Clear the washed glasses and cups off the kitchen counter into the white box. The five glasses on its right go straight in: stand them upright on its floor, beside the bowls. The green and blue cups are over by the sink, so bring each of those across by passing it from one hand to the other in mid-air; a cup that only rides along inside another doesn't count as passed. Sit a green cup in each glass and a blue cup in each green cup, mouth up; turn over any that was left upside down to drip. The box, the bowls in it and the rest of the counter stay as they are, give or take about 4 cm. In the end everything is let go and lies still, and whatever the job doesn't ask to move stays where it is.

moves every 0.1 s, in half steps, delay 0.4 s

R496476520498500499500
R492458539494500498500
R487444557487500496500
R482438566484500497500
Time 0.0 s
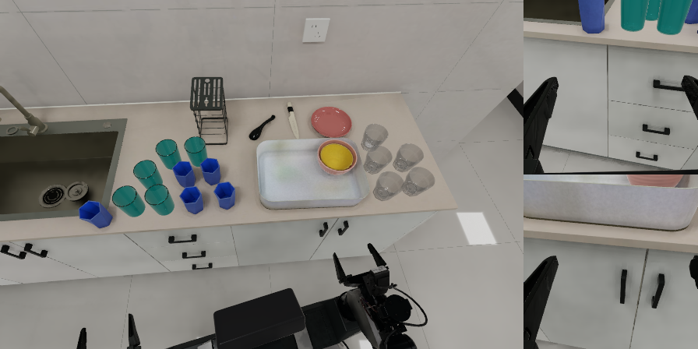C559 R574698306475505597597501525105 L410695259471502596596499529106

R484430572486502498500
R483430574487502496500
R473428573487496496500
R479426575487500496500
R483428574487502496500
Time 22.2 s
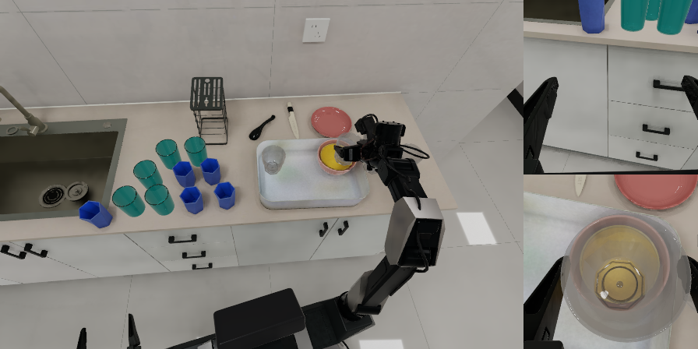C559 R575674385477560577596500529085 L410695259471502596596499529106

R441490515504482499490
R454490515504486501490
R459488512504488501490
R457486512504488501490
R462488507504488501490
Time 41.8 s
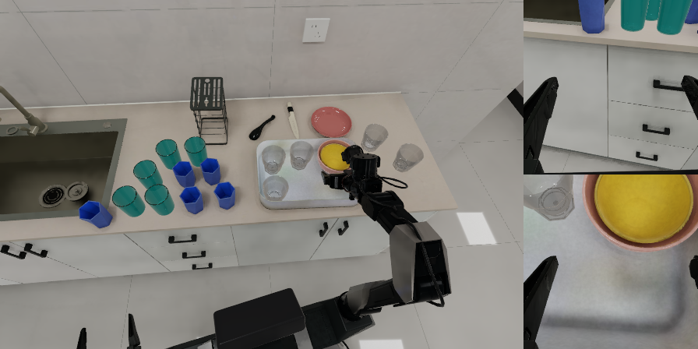C559 R573688368493563577599499510105 L410695259471502596596499529106

R558502516502514501500
R556502515502514499500
R566502516502516499500
R580502518502520501500
R559502514500514500500
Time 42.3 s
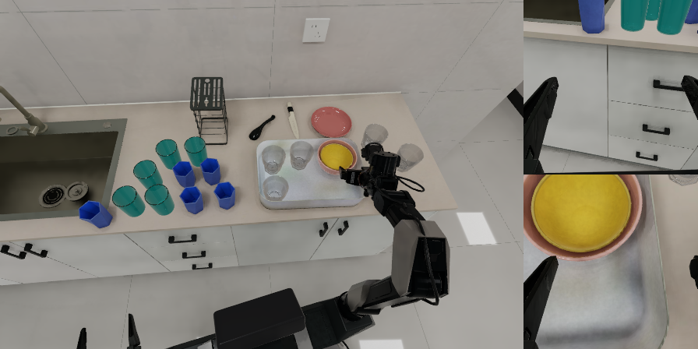C559 R588688371503562578600499497105 L410695259471502596596499529106

R558502516502514501500
R566500518502516499500
R580502518502520499500
R557502513500514500500
R559502514500514500500
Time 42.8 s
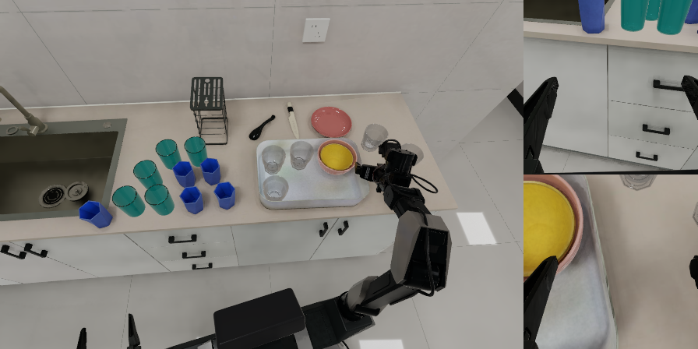C559 R602688374513561578599499485105 L410695259471502596596499529106

R568500517502516501500
R578504518502520501500
R559506512500514500500
R549506511500512500500
R545502510502512499500
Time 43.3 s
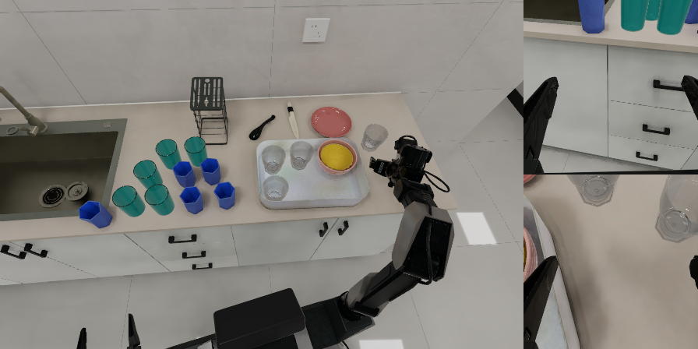C559 R617688377523559577596499473105 L410695259471502596596499529106

R543502509502510499500
R535502509500508500500
R529500507500508500500
R524502505
R520504504500504500500
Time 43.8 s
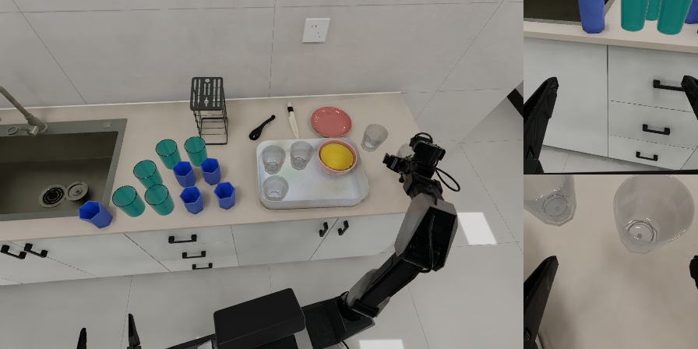C559 R630688380531559575592499462105 L410695259471502596596499529106

R520502504
R520502504500504500500
R520502502500506500500
R514502502
R508502500
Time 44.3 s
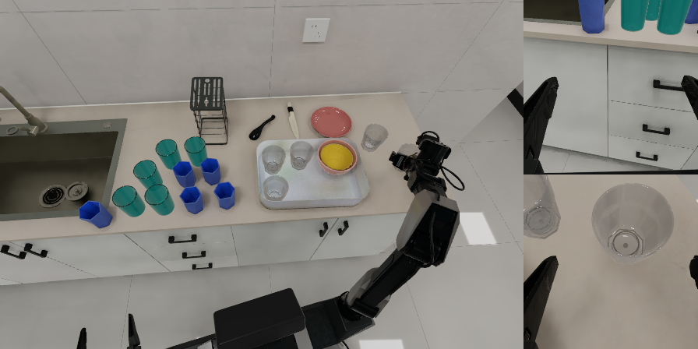C559 R635688381535558574591500458105 L410695259471502596596499529106

R506502500
R504502499
R504502499
R504502499
hold
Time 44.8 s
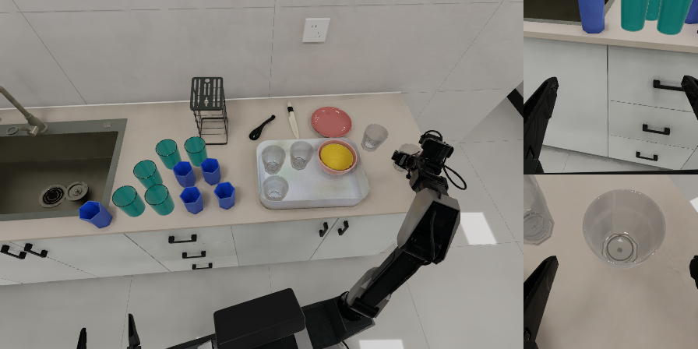C559 R638688382536558573590500456105 L410695259471502596596499529106

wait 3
R511514524
R523528547
R518530537
R517538534
R519540539
R518538537
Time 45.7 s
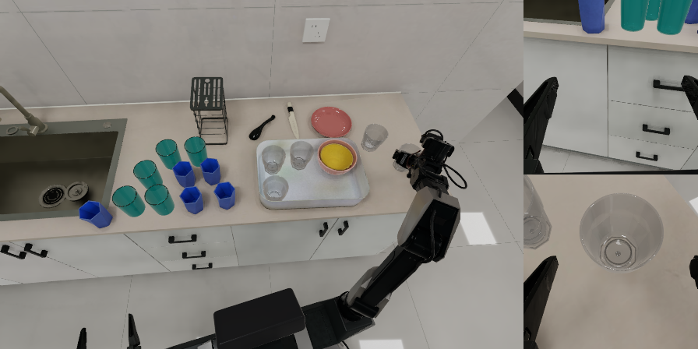C559 R639689384537558573590500455105 L410695259471502596596499529106

R511546524
R505526512499500502460
R501510504500500500460
R500502500500500500460
R499500502502500501460
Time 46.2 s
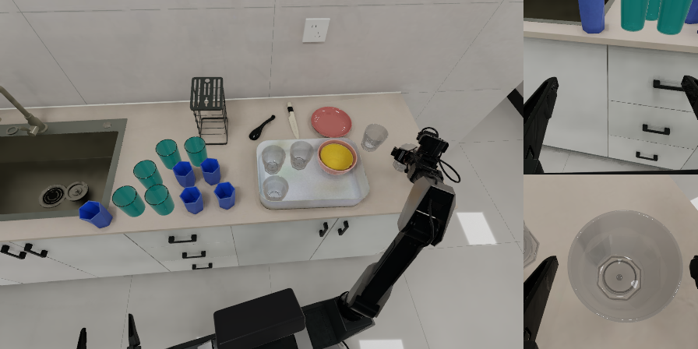C559 R644697392536558573590500455105 L410695259471502596596499529106

R496472493502500499460
R492446485501500498460
R485412474500490500490
R483378474507480498490
R471364470512472495490
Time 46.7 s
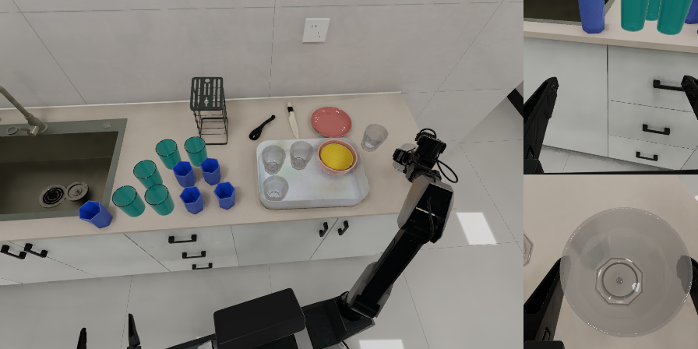C559 R644700394536559572589500455084 L410695259471502596596499529106

R458372466510468495490
R439412473507472498490
R433442479507476498490
R424464483505476497490
R417476485504474499490
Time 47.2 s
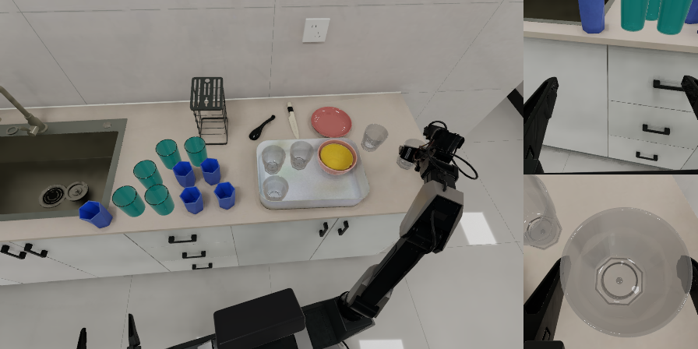C559 R638684387523562575595500470084 L410695259471502596596499529106

R414480486504474499490
R416482487505474497490
R416482487505474497490
R414480488504474499490
R416480487504474499490
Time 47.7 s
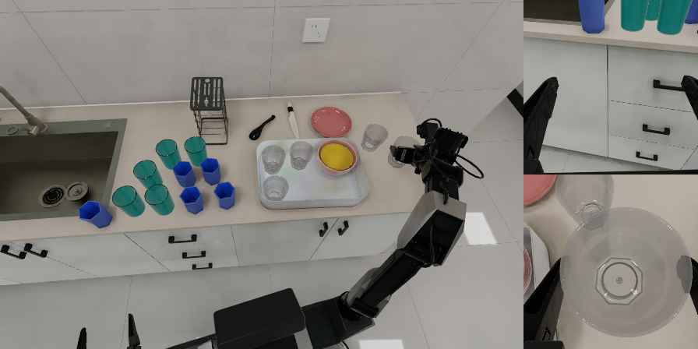C559 R623676382508560579599501490084 L410695259471502596596499529106

R414484486504474499490
R415486484504474499490
R414484486504472499490
R416484487504474499490
R417486485504474499490
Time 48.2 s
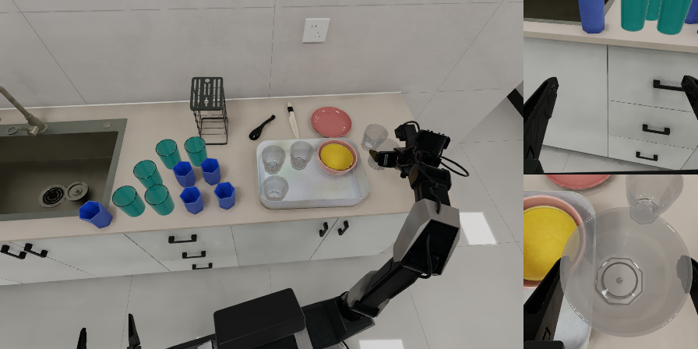C559 R605675379491560579599501510084 L410695259471502596596499529106

R415486484504474499490
R415486484504474499490
R415486484504472499490
R415488482504472501490
R415488482504474501490
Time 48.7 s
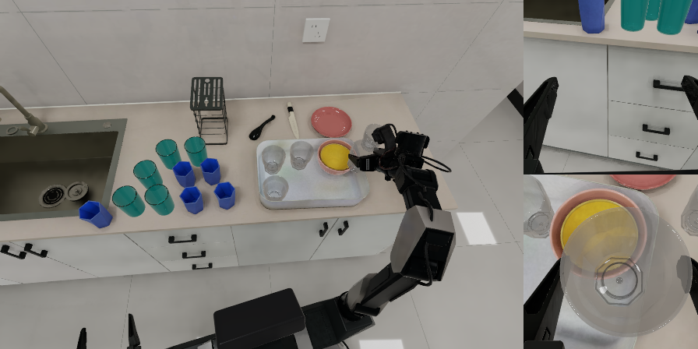C559 R586674376475560576595501531084 L410695259471502596596499529106

R415486482502474499490
R421486484502474499490
R446486492504482501490
R456490495504486501490
R460492494504488501490
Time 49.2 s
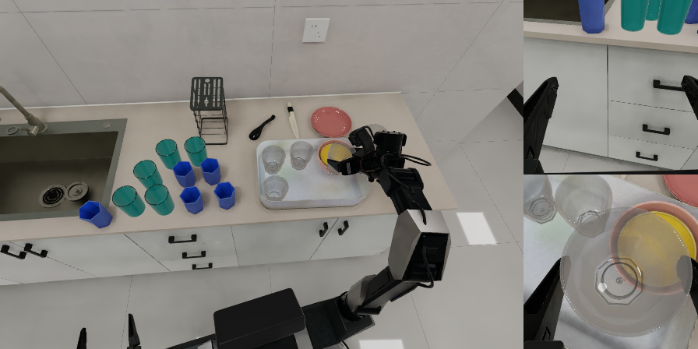C559 R567674373460560569587501550084 L410695259471502596596499529106

R458490493504486501490
R464488495504488501490
R470490497504490501490
R474490496504492501490
R478490495504492501490
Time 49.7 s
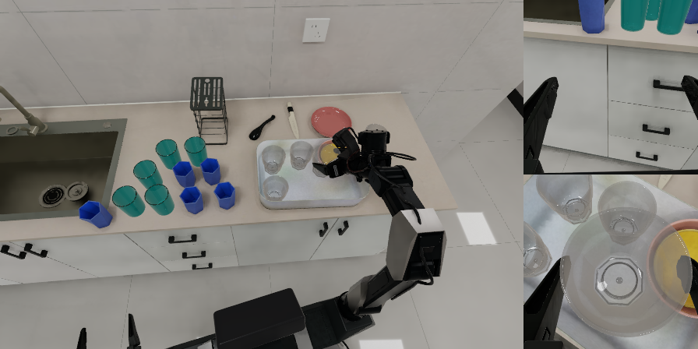C559 R555673371451560563580501560084 L410695259471502596596499529106

R478490497504492501490
R478490497504494501490
R478490495502494501490
R484490497504494501490
R490490499
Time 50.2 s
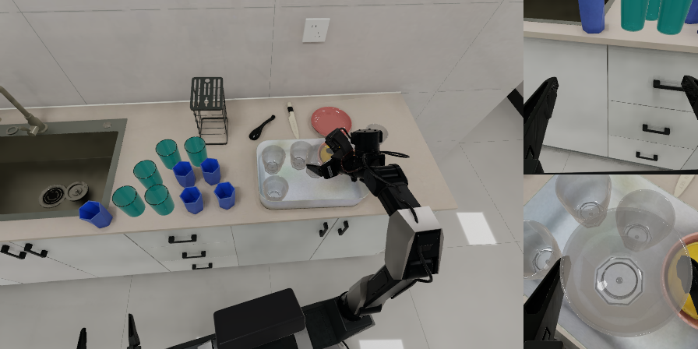C559 R550673370447560561576501565084 L410695259471502596596499529106

R494490500
R494492500
R494492500
R496492501
R498494499
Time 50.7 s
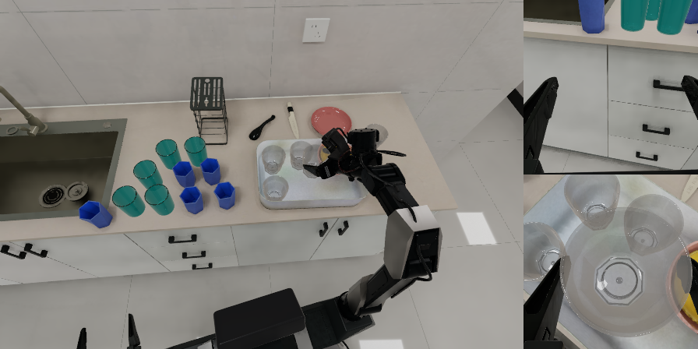C559 R548673370446560559574501567084 L410695259471502596596499529106

R498494499
R498496499
hold
hold
hold
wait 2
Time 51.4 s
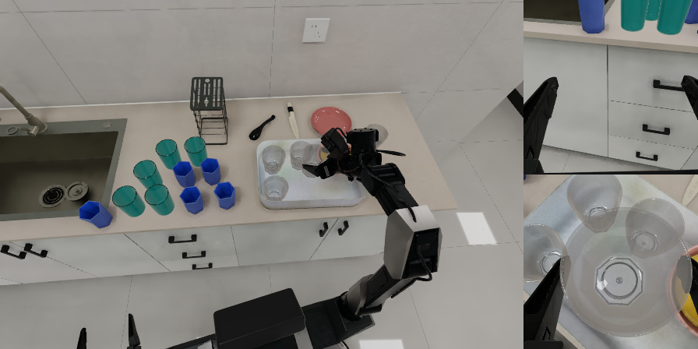C559 R547672370445559559573500568084 L410695259471502596596499529106

hold
R484518499501516498490
R468536496499530498490
R466562488498530499490
R485576489498530499490
R498558493498522499490
R498560493498522499490
R500564500500530500490
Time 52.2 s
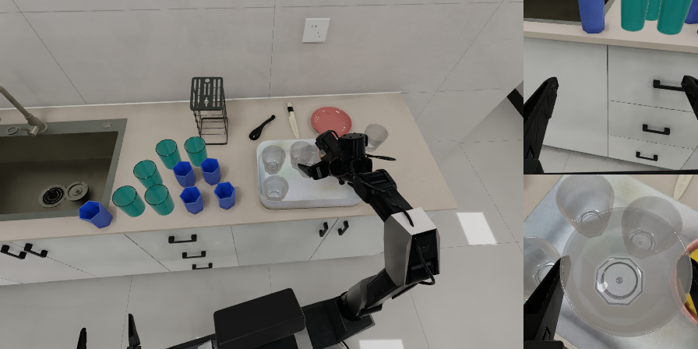C559 R544676370455558568583499556084 L410695259471502596596499529106

R498558493496520499490
R498558493495506496490
R500552500
R502552501
R501548498
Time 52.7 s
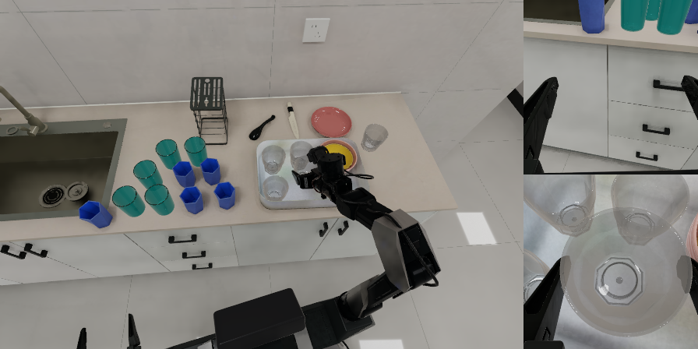C559 R543690370472558577594500534084 L410695259471502596596499529106

R502528499498502499514
R502514499498502499512
R502508501498500499510
R503512497
R503510497
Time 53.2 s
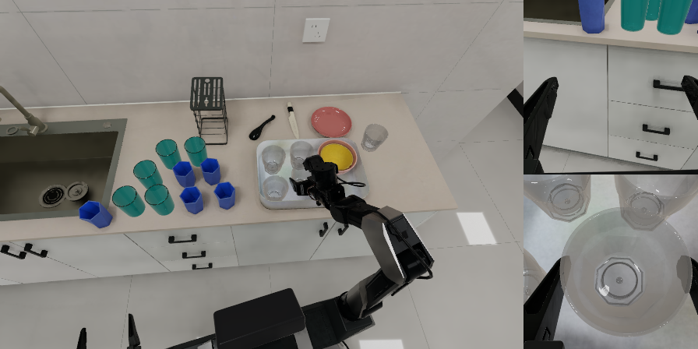C559 R543699369474558577594500533085 L410695259471502596596499529106

R503512497
R502510499
R502508499
R504474495
R505444489
R532416506504510501511
R561412521506520502511
R574448533504522501507
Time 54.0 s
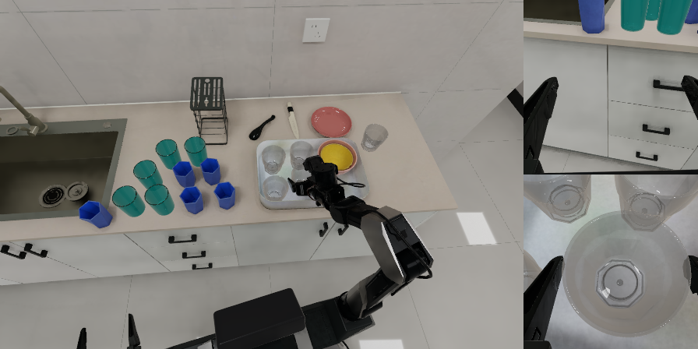C559 R543699369474559576595500533095 L410695259471502596596499529106

R574478537502518501500
R572500537500516500500
R552506527498512499500
R551506526498512499500
R559504533500512500500
